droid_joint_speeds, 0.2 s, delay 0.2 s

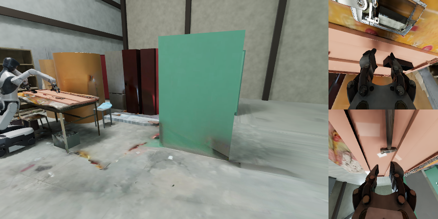R joints 50 -67 -116 -72 -42 -35 -18, 446 -599 136, 10 -30 -95, 99 3 10, 31. L joints 117 73 -88 -109 97 -10 23, 414 331 123, 17 6 -98, -21 98 2, 33. Camera -1482 -3700 657, 88 39 -28, 40 -92 0

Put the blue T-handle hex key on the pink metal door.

[0.00, 0.00, 0.00, 0.00, 0.00, 0.00, 0.00, 0.74, -0.07, 0.19, -0.18, -0.35, 0.23, 0.04, -0.10, 0.72]
